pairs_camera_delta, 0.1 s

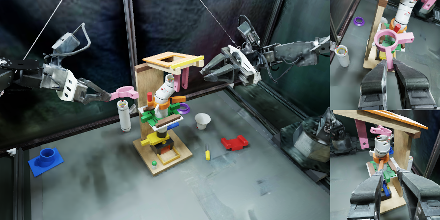R 115 -100 637, -96 27 -10, -26 -65 71, 19. L -149 -36 574, 76 14 64, 59 28 -76, 8. Camera 633, 1 -74 -67

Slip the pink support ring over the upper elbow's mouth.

R: position x=+0 y=+0 z=+0 rotation rx=+0.0 ry=-0.1 rz=+0.1 grip=+1 | L: position x=+13 y=-17 z=-13 rotation rx=+3.2 ry=+3.6 rz=+1.6 grip=-8
